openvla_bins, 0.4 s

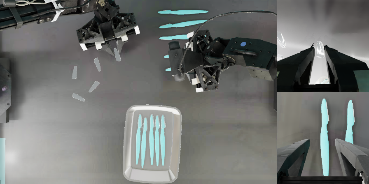R 138 -72 827, -32 7 94, -16 -99 2, 31. L -65 -117 836, 13 40 91, 96 -30 -1, 12. Camera 870, -2 -1 -100

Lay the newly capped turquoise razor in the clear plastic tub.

128 128 143 128 128 128 124 134 138 127 126 128 86 0
